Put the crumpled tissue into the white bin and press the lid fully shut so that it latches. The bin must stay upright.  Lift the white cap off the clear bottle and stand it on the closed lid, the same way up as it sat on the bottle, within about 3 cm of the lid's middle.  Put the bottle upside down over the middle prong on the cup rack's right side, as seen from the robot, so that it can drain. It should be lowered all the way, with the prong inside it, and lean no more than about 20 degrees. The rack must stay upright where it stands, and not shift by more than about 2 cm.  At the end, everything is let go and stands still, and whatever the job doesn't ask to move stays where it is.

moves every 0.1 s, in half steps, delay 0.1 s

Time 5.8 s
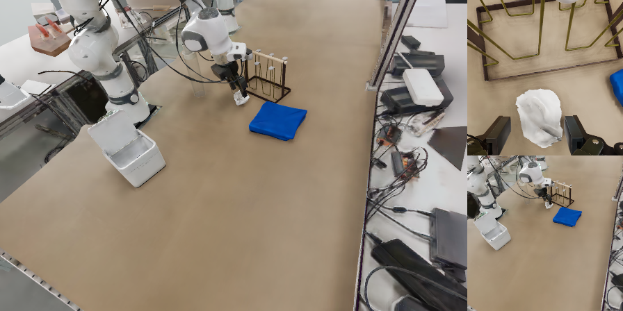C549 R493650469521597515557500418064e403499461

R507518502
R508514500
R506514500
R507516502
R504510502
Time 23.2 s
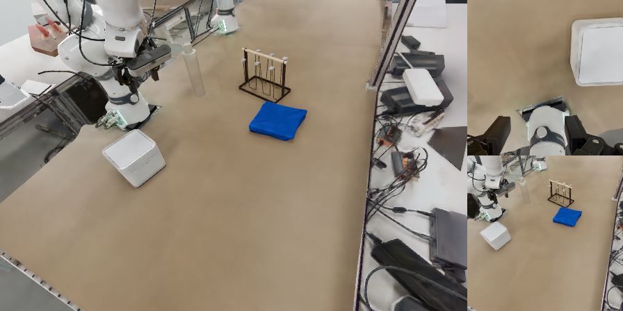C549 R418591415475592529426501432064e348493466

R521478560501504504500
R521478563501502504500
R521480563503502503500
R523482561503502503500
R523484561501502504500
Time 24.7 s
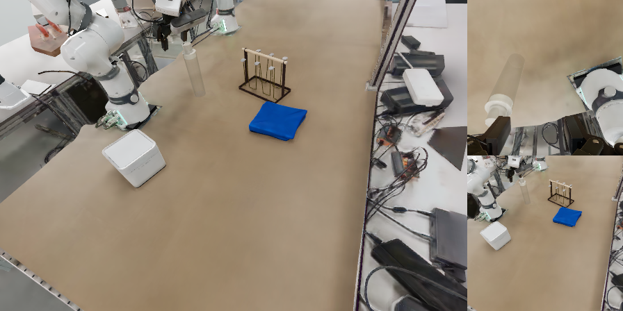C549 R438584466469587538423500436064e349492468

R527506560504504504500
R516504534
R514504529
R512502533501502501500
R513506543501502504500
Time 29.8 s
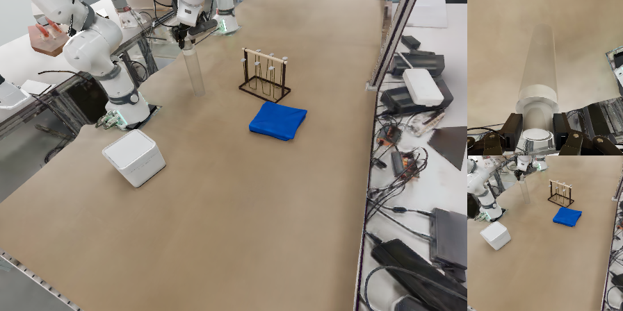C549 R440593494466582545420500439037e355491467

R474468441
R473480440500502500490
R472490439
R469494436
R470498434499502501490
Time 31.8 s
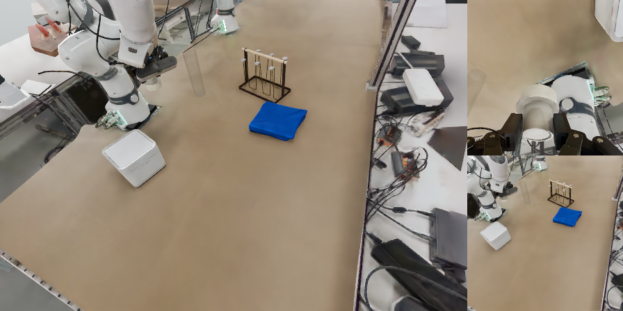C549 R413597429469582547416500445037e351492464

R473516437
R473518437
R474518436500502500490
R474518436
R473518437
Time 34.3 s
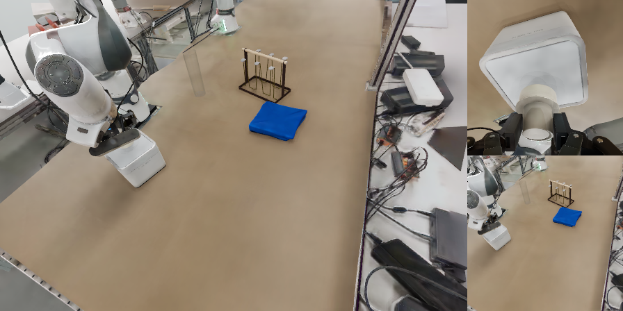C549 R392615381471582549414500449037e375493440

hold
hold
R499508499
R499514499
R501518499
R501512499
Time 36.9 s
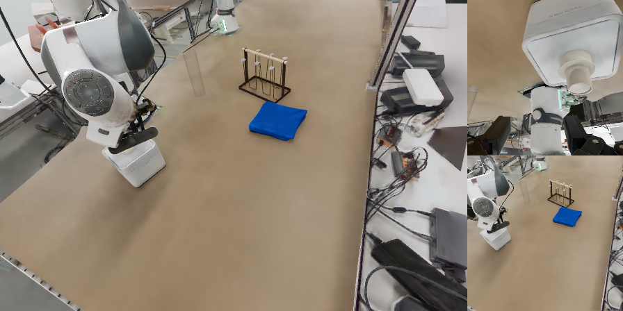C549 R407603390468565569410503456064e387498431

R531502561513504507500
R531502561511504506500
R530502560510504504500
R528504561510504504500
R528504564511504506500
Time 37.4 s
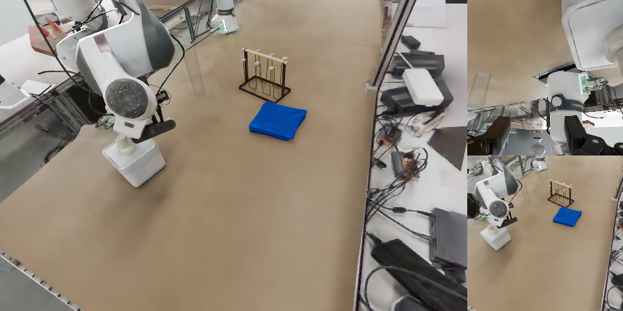C549 R416604406468555577409503459064e390499433

R528506564511504506500
R526506561510502504500
R526508561508502506500
R527508563508504506500
R527510563508504503500
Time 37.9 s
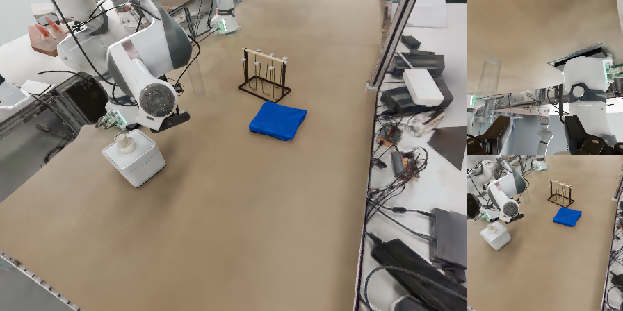C549 R423606423468546583407503462064e392499434

R526512561508504503500
R527512563508502506500
R527512563508502506500
R527514563510504504500
R526512561510504504500
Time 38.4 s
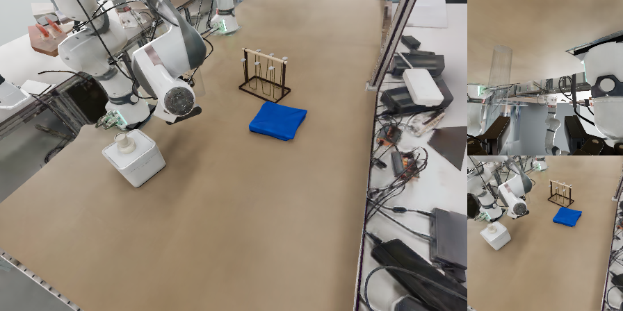C549 R430608440469537587406503465064e396500436

R524512560510504504500
R527514563508502506500
R526514564508504506500
R524514563510504504500
R524514560511504506500
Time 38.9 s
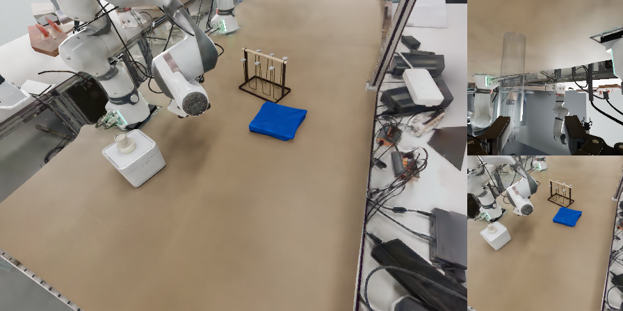C549 R437611456470527592405503468064e401502437

R524516560513504507500
R524516560513504505500
R513510537506502503500
R511506529506502503500
R512504530510504504500
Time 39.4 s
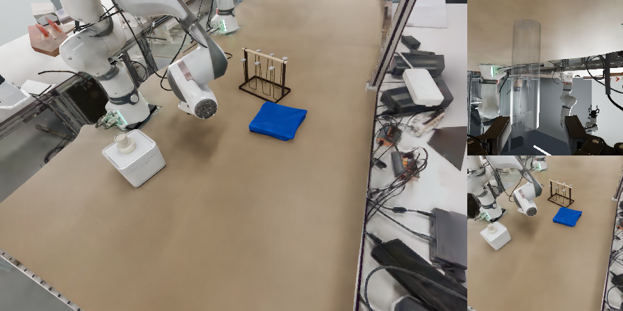C549 R442614468472518594404502471064e407505437

R511510537511504506500
R509510527507502504500
R510504519506502503500
R507502516508502503500
R504506516510502504500
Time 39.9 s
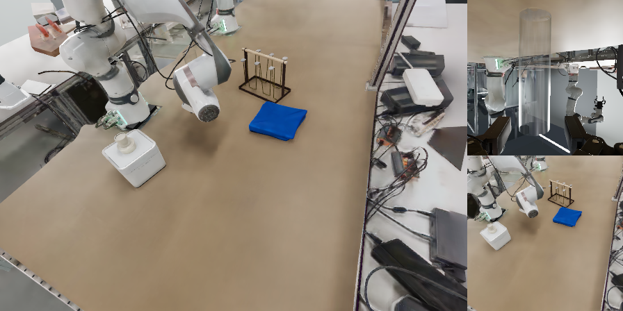C549 R444615476474508596403501474064e411508436

R504506513508502503500
R505500511506502503500
R504500513507502504500
R503504511507500504500
R501504507
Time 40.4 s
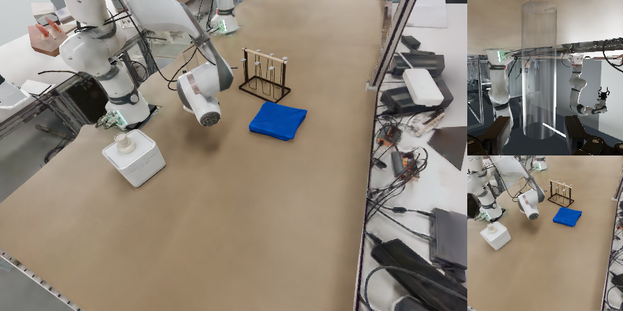C549 R445616479476501597403499476064e415511434

hold
R499496499
R499498499
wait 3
R494506520
R488514539
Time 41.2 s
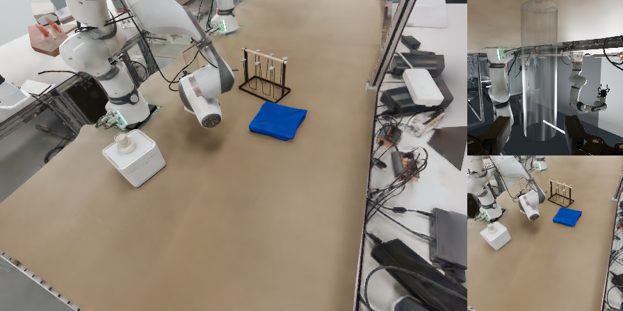C549 R445616480475500597403499475064e416512435

R486520555
R489518552
R497508525
R495508521
R495510524
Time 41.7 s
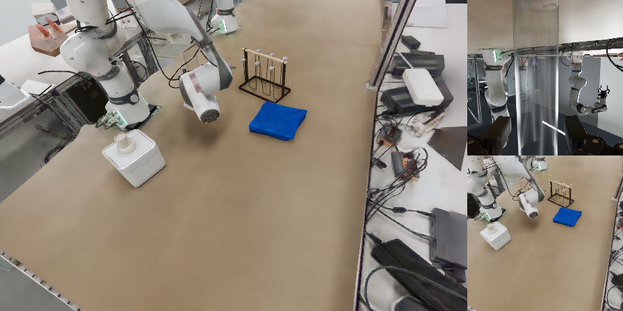C549 R442620489475500597403499475064e417512437

R494512531
R500508520
R501504513
R498506513
R497508517
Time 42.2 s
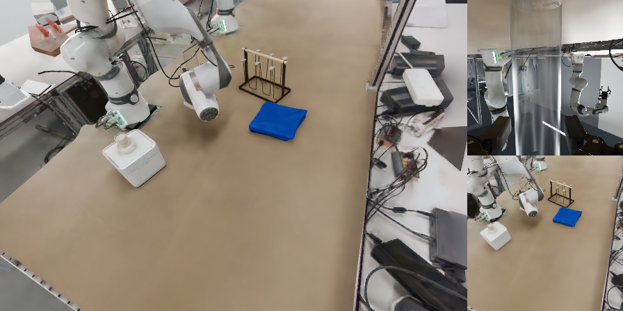C549 R441621495475500597403499475064e418512439

R497508517
R498506516
R497506514
R500506511
R500504506
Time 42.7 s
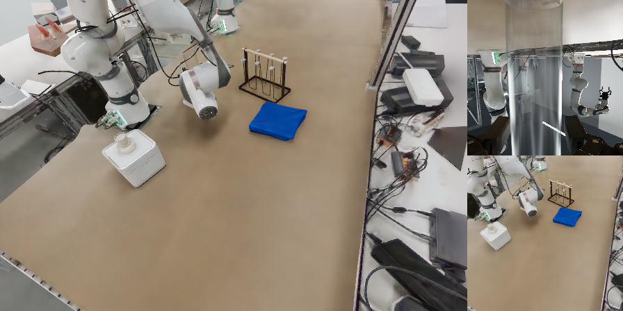C549 R440622498475500597403499475064e418512440

hold
hold
hold
R501502501499502499460
R501502501500502500460
R499500501500500500460
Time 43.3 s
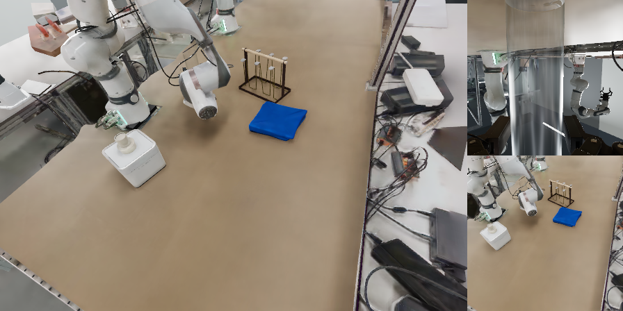C549 R440623498476501597403499476059e418512440

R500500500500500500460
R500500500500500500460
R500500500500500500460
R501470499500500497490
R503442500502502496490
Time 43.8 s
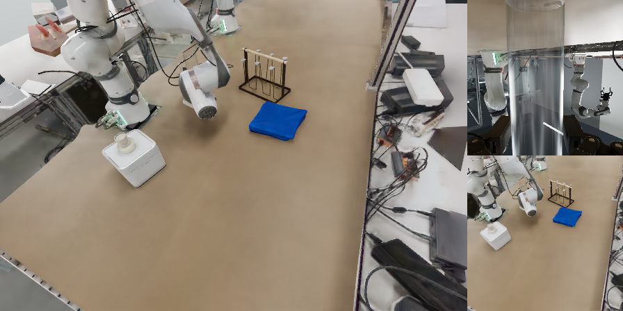C549 R440621498476500597403500476059e415510441

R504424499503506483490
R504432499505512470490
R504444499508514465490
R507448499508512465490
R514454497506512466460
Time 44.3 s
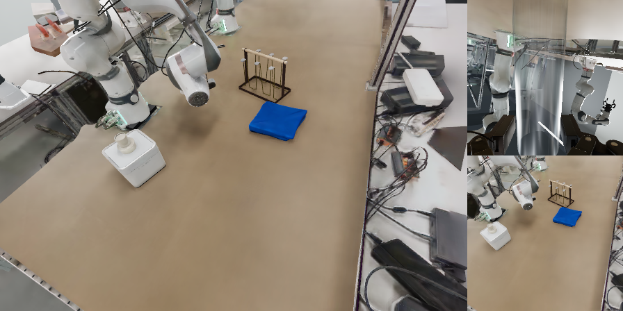C549 R442604498485501599405527485048e402500444

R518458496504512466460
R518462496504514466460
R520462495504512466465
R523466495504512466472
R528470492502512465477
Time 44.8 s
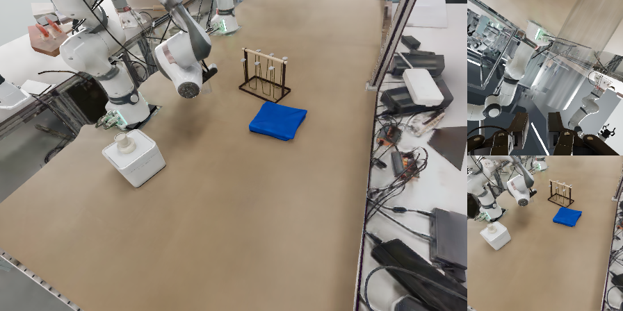C549 R448594496496501600418557496016e391495447

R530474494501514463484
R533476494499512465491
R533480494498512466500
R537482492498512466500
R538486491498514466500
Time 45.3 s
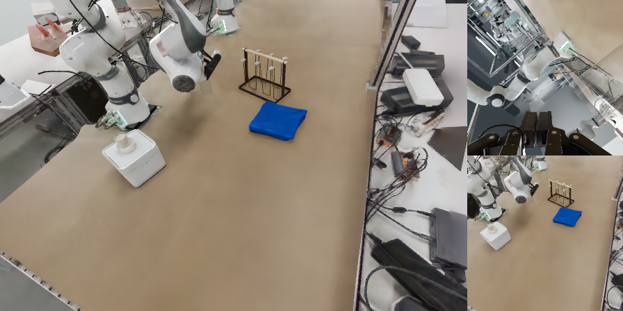C549 R457588495508501600442582504000e386493449

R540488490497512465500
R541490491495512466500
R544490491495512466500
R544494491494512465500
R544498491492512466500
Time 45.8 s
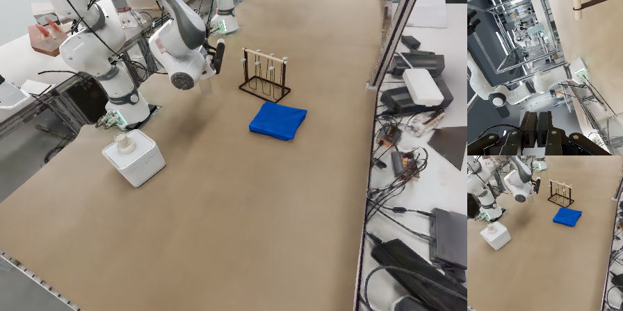C549 R467585492518501598470595505000e385493449

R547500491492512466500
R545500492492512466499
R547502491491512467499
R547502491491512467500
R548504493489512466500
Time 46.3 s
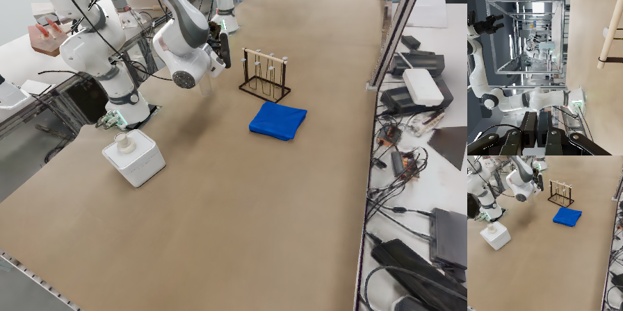C549 R481585489530501595506600497000e388494449

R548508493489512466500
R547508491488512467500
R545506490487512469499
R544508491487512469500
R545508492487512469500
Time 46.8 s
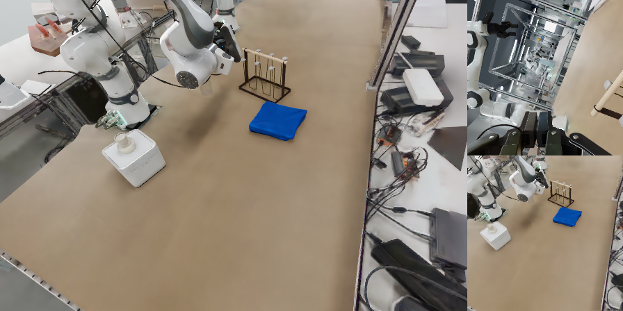C549 R492586486540500592534593485000e391495449

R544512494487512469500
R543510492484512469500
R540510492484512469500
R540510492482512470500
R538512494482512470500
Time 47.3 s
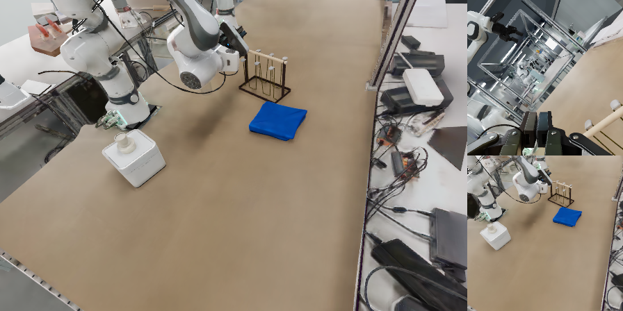C549 R504588484551500586559573466000e394496448

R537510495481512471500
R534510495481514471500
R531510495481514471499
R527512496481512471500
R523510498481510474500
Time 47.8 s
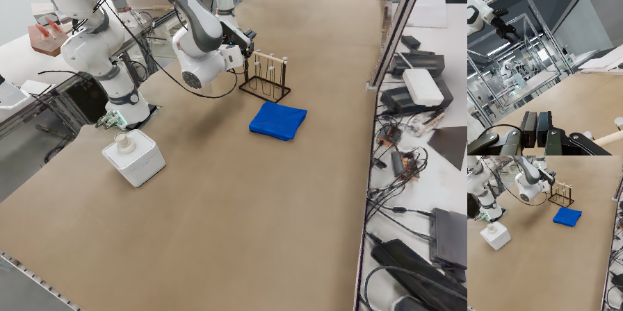C549 R512590482559500580570549448000e397497449

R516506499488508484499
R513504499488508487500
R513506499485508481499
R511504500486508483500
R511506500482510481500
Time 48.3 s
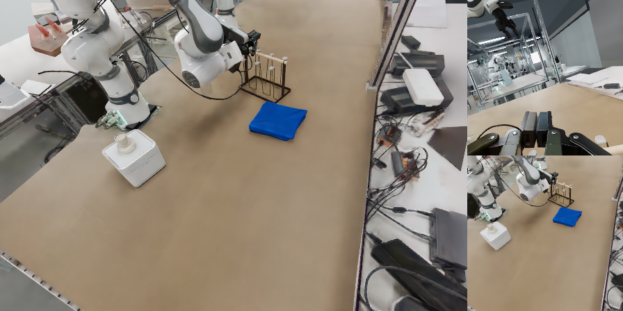C549 R517591481565499576573526437000e397497449

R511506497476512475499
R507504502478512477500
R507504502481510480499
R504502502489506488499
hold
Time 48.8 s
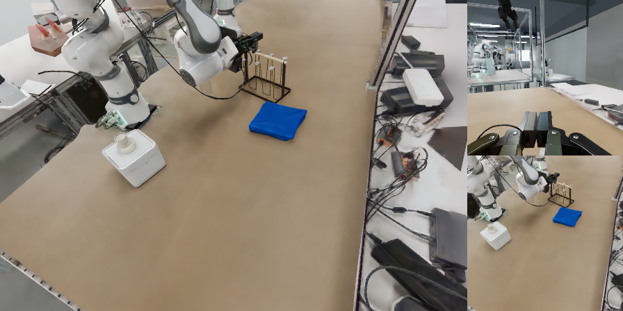C549 R519592481571499570570501429000e397497451

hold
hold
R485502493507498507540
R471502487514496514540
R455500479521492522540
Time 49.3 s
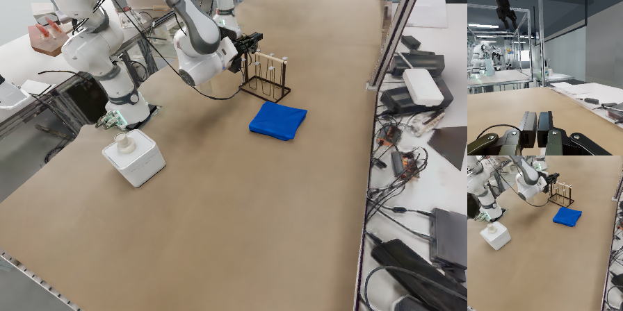C549 R516593480571500571570508429008e396496450

R448498478525488526540
R445500483525488526540
R447502485525488526540
R446504490523488527536
R451504489522488529530
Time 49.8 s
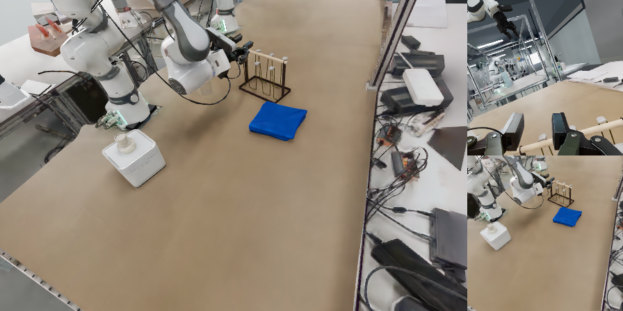C549 R503593476564500577570541442041e392495448

R452504493522490529523
R453504498522490529517
R453506500522490529510
R453506498521488530500
R455506499521488530500
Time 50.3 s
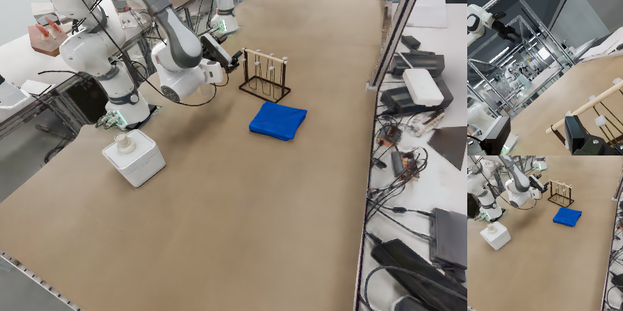C549 R491595475556500583559570460064e391495446

R459508501521488530500
R459510503519490532500
R459512503519490532500
R460508502519490532500
R463510502518488533500
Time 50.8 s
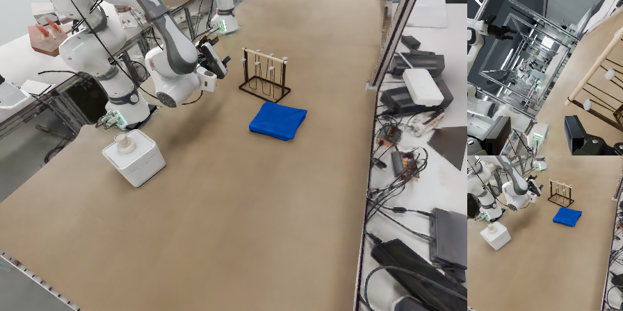C549 R480598476548500587537590479064e391496444

R466512502516488531500
R467512504516488531500
R466512502516490534500
R467514501515490533500
R470512501515488533500
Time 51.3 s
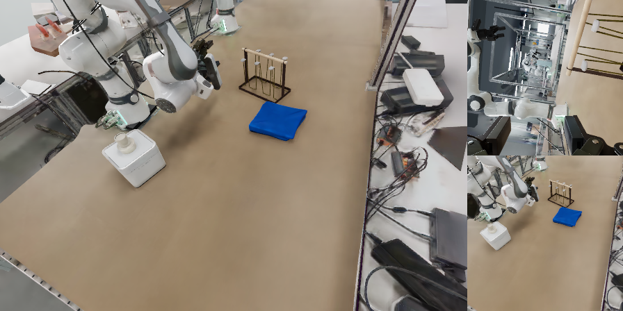C549 R471601478540501592508600496064e393497442

R472514502515488533500
R473514501513488534500
R473512501512490536500
R475512499511490534500
R476512498511488534500
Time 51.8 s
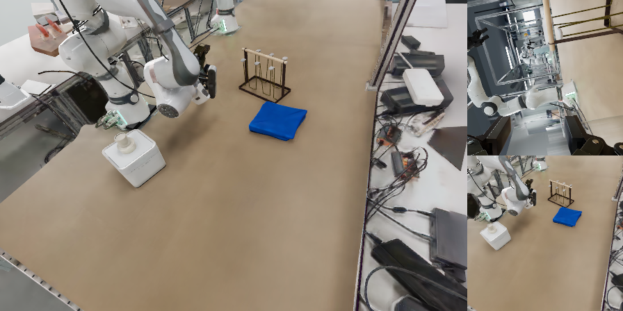C549 R463605479531501595476597507064e397499440

R476514498512488536500
R479514495511490534500
R479514498509490536500
R480512497509488536500
R483512497508488534500
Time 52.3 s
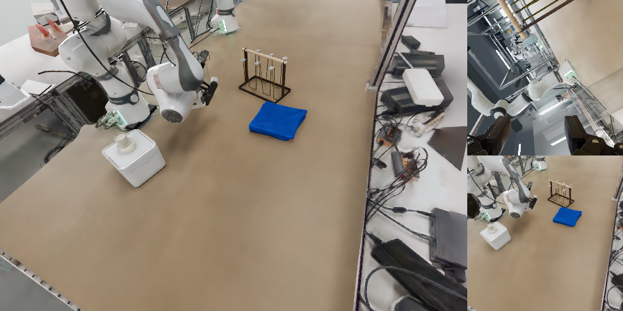C549 R458608479521501598444582511064e401501438

R483514497508488537500
R484514498506490538500
R487512498505490537500
R487512498503488535500
R487512498505488534500
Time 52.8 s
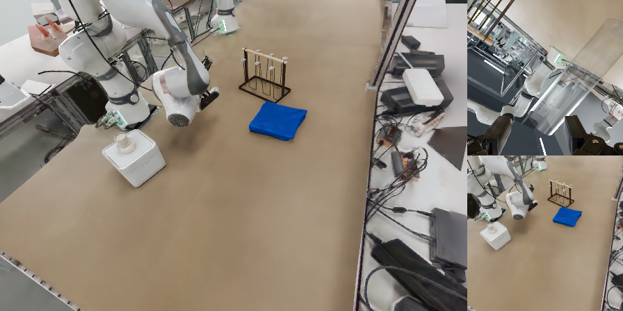C549 R454612478511501599419557508064e405504436

R490512498505488537500
R490512498503490538500
R492510500502488537500
R491510503501488535500
R494512503501488535500
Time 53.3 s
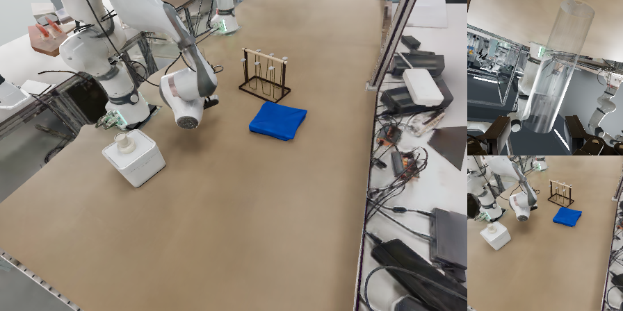C549 R451614479501501600403526501064e410507435

R496510504499490537500
R496508504499490534500
R494506506501490530500
R497504503501494516500
hold
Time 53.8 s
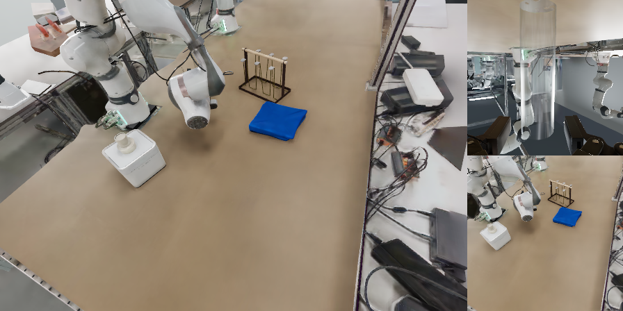C549 R451616481493500600400499493064e413510436

hold
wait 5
R501506516
R502510534
R503516547
R503518547
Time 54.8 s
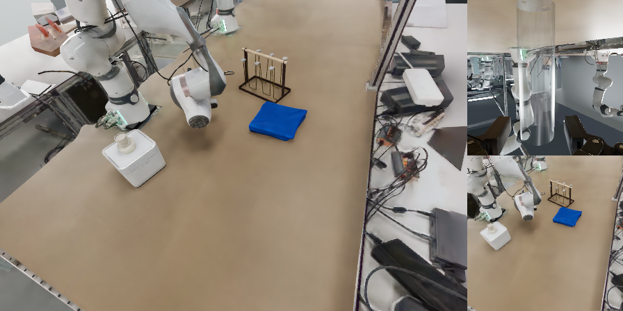C549 R450618486492500600400499492064e415510437

R502516540
R501516538
R502510523
R502508520
R502508520
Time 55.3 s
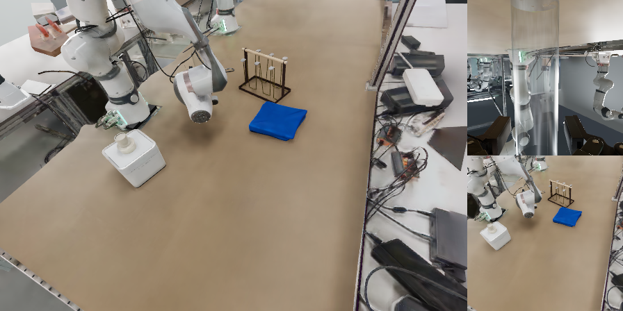C549 R450620493493500600400499493064e416510440

R499510525
R501510518
R503506511
R503506511
R501508516
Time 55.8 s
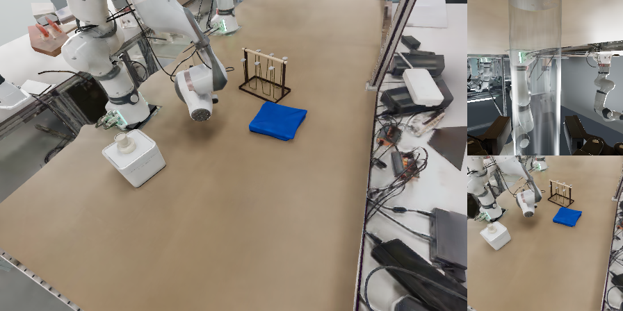C549 R450621497493500600400499493064e417511441

R501510518
R501508516
R501506513
R503504506
R503504503
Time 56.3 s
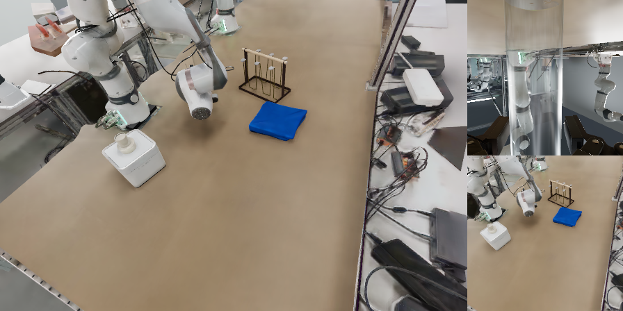C549 R450622500493500600400499493064e417511442

R501504501
hold
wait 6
R500500500500500500460
R500500500500500500460
R500500500500500500460
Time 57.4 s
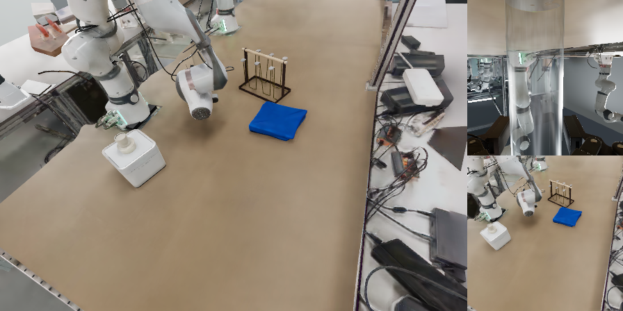C549 R450623500493501600400500493060e418511442

R500500500500500500460
R500500500500500500460
R500500500500500500460
R500472500
R500442500500502497490
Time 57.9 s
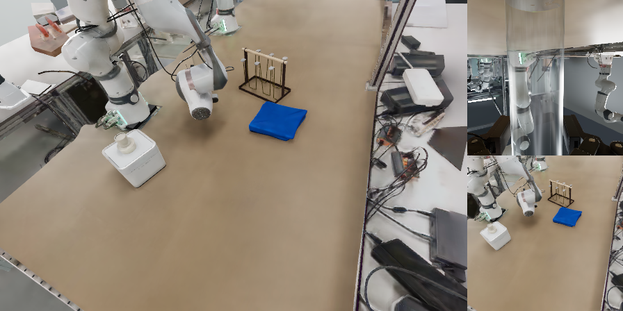C549 R450622500493500600400500493060e415509442

R503422497500506483490
R503428492501510469490
R503442492502510465490
R504448490502510465490
R509450489499510465490
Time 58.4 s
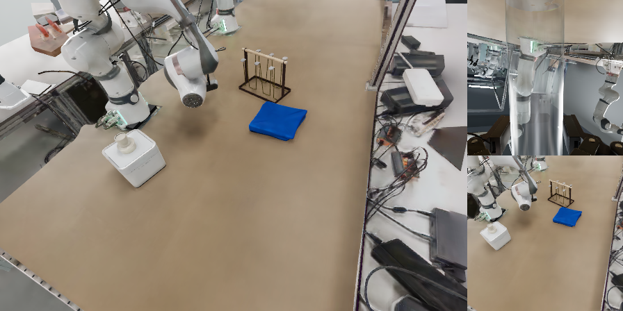C549 R452605499500501600404526500060e401500445

R510452485499512465490
R512458483499512465490
R514462483499510465490
R519464482498510466490
R520466481498510466490
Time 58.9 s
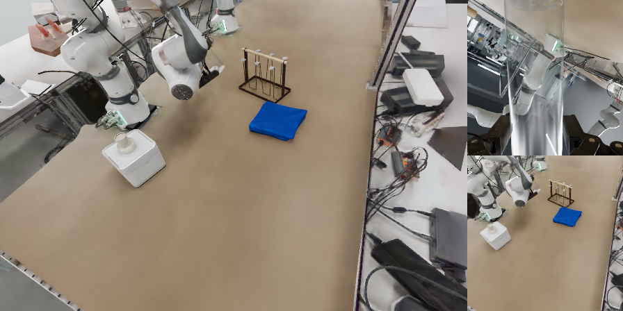C549 R456595495510501599418557508060e390495448

R520470481497510465490
R522472479497510465490
R526476481495510466490
R527478479495510466490
R530482479492510466490
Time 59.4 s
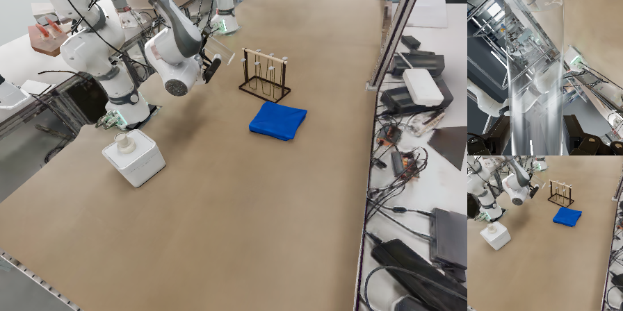C549 R463589490520501598443581511060e385493449

R532484478492510466490
R533484479492510466490
R533488482492510466490
R536492482491510464490
R536494482489510466490
